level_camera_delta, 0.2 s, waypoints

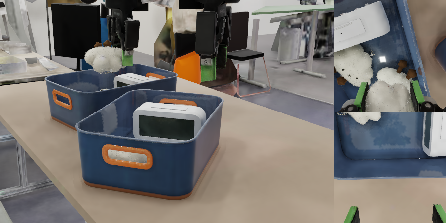R 78 155 691, 1 100 -1, 30 0 95, 83. L -99 185 971, 0 100 0, 44 0 -90, 51. Camera 327, 0 30 95, 100 -1 0

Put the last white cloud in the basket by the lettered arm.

R512499481501500501499 L515502468500483500461
